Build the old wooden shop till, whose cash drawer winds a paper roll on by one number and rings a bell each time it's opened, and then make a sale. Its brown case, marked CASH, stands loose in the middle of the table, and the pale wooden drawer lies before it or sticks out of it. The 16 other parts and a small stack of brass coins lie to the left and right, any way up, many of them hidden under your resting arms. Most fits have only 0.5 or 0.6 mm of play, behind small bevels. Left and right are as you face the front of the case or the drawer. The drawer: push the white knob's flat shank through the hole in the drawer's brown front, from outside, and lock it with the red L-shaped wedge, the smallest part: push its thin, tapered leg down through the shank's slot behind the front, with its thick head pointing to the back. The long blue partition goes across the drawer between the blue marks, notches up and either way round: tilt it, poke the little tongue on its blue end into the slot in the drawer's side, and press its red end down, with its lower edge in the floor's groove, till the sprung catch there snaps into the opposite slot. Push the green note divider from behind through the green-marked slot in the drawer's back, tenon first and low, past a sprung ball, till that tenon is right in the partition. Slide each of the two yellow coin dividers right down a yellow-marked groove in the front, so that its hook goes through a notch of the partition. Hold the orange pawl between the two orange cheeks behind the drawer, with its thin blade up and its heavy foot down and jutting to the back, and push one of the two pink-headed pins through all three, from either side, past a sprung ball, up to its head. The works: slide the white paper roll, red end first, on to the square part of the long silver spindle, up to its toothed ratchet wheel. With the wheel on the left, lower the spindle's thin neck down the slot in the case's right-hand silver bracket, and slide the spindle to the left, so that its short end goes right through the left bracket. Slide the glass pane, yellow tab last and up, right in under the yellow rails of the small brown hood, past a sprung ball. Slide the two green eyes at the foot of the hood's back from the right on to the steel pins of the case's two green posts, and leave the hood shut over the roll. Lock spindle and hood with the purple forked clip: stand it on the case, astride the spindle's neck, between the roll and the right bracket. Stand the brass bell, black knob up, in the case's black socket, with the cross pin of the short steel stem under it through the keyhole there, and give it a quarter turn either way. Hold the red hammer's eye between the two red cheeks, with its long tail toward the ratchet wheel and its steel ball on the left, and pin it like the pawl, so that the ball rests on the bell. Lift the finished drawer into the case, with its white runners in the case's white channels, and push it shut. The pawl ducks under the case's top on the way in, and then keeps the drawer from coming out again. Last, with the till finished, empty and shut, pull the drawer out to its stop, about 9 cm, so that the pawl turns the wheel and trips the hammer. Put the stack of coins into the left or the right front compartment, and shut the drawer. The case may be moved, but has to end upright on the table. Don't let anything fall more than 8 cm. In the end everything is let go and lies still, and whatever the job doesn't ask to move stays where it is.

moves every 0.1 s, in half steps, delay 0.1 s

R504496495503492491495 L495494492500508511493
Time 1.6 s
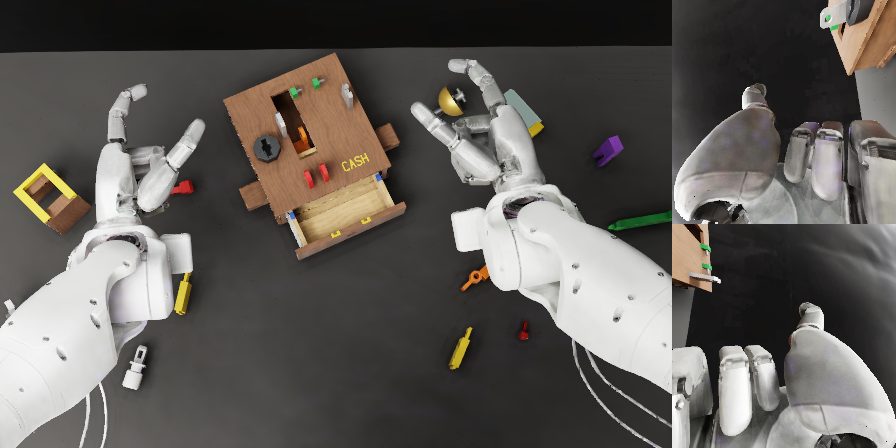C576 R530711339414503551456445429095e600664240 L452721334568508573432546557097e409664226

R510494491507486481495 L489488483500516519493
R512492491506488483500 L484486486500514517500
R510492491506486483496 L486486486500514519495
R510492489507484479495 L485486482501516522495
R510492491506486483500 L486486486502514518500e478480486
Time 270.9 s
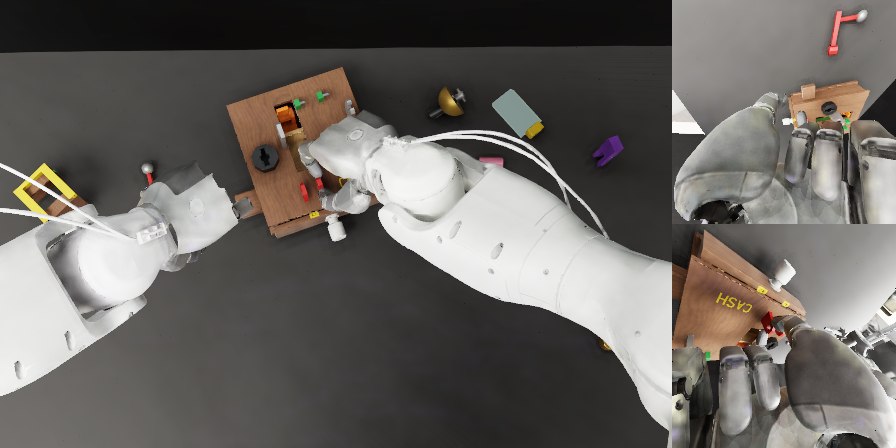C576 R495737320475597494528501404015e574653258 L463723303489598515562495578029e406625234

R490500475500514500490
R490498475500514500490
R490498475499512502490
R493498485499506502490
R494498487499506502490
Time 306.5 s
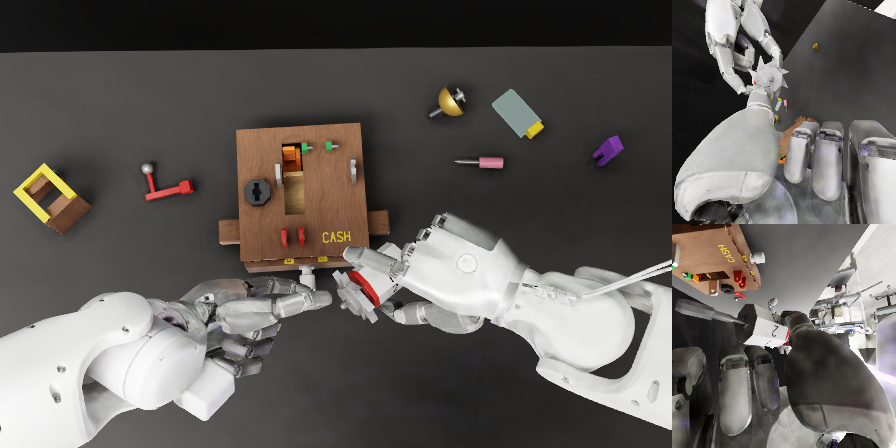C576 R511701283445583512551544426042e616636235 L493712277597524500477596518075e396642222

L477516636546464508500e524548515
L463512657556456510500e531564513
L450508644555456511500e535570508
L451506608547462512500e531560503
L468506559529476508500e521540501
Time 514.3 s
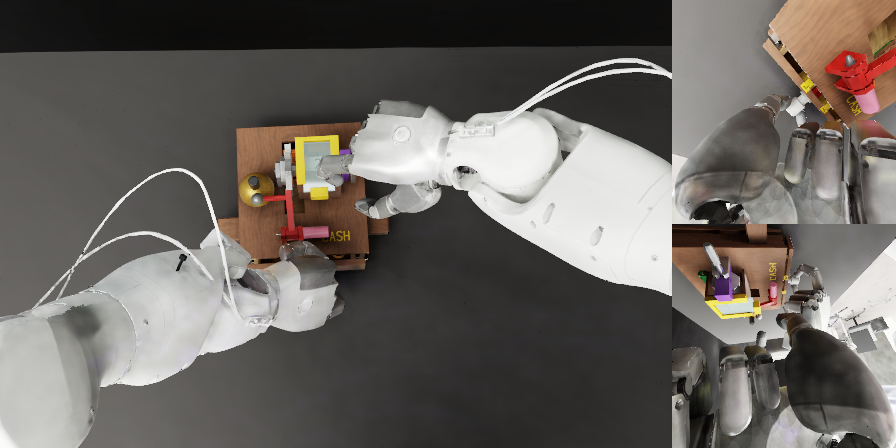C576 R505710310465593494572522434027e587628258 L492749288499593538600498508017e442632251

L499500508
L499500508
L501500504
hold
hold
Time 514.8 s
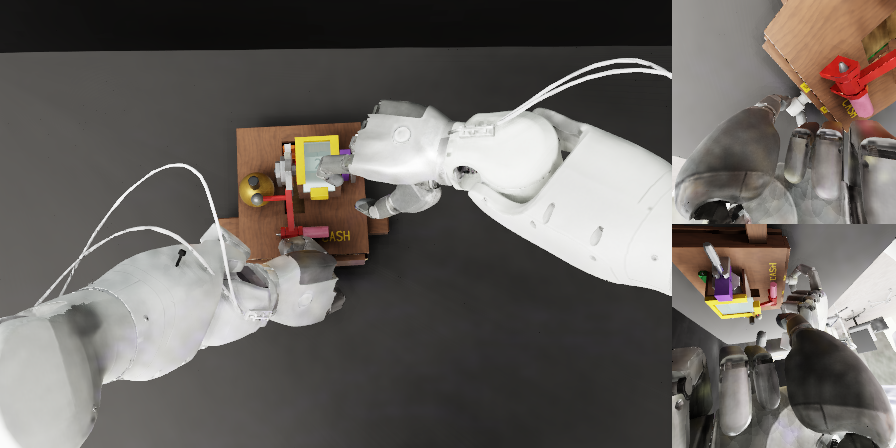C576 R505710310465593494572522434027e587628258 L492749289499593537600498508017e442632250

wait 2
L499500502501498498518
L499500502501500498518
L500472489500500500511
L500446477
L499434480
L499432478
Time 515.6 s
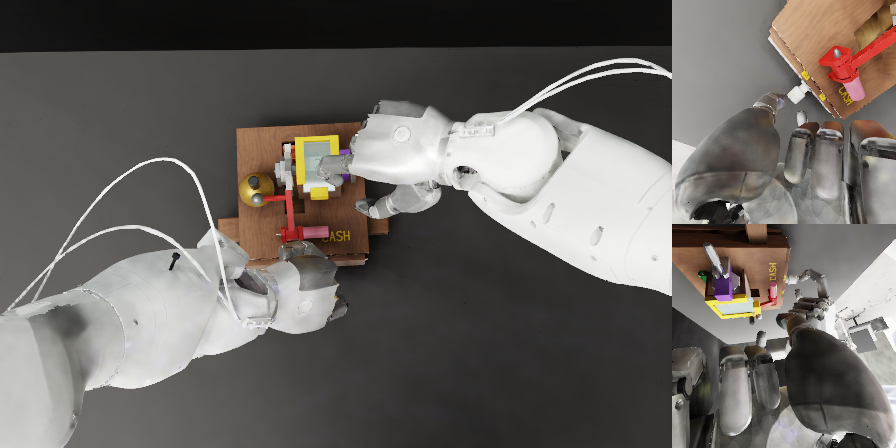C576 R505710310465593494572522434027e587628258 L492742286499593537600498508029e440626250

L499460491
L499490502
hold
hold
hold
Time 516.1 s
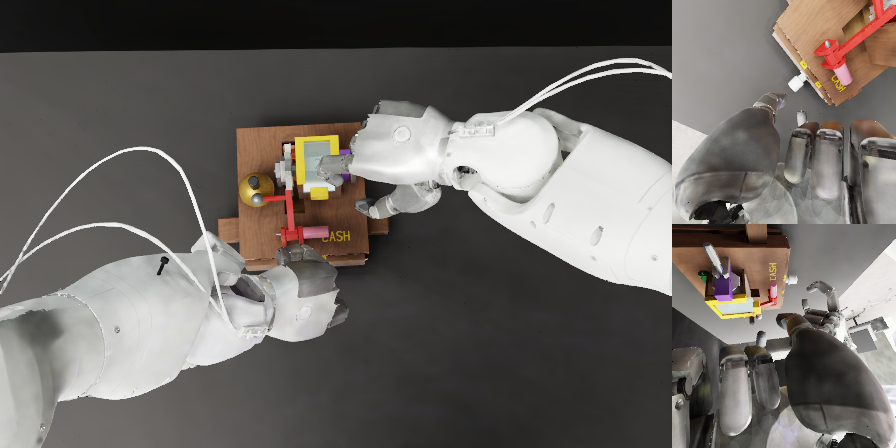C576 R505710310465593494572522434027e587628258 L492735284499593538600498508029e438618249

hold
hold
hold
hold
hold
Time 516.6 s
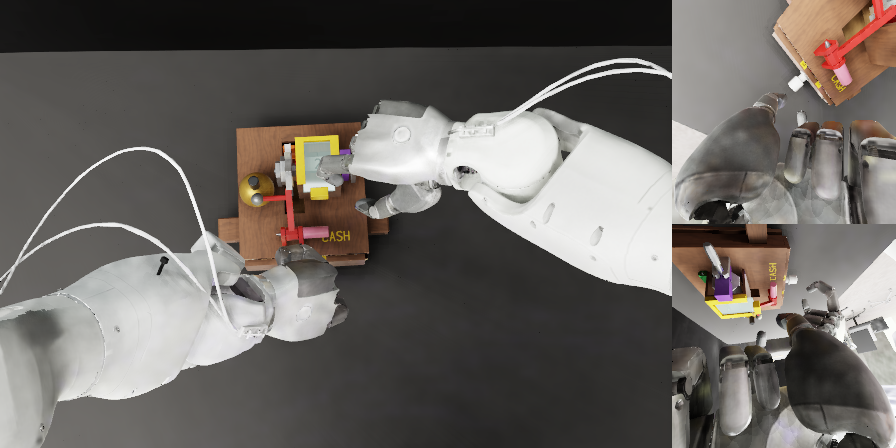C576 R505710310465593494572522434027e587628258 L492735284499593538600498508029e438618249

hold
hold
hold
hold
hold
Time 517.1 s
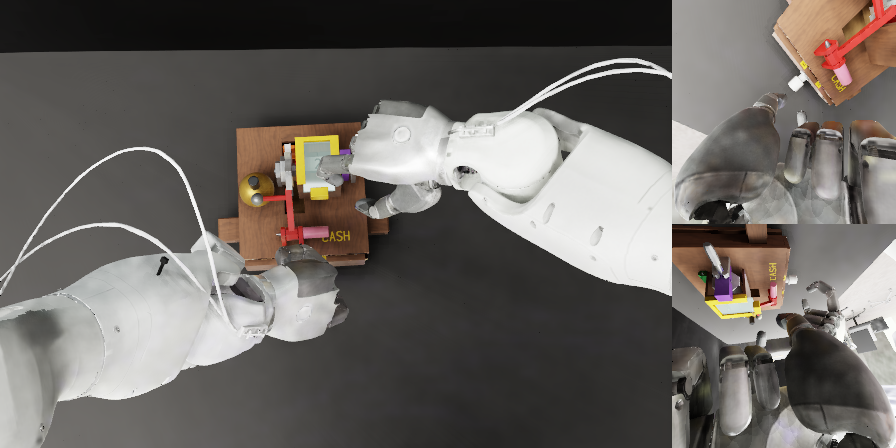C576 R505710310465593494572522434027e587628258 L492735284499593538600498508029e438618249

done
